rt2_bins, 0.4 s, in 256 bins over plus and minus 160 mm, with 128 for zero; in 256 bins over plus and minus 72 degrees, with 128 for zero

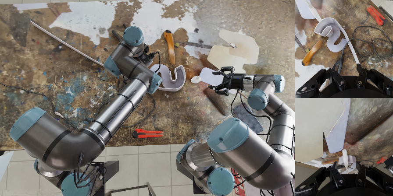R 469 -329 105, 25 73 -64, -95 32 0, 70. L 564 39 135, 0 0 -100, -68 73 0, 75. Camera 150 3 1333, 19 -1 -98, -3 -100 0

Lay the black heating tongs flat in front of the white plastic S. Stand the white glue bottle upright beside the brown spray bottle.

0 128 127 129 128 128 128 51 176 134 104 128 128 115 40
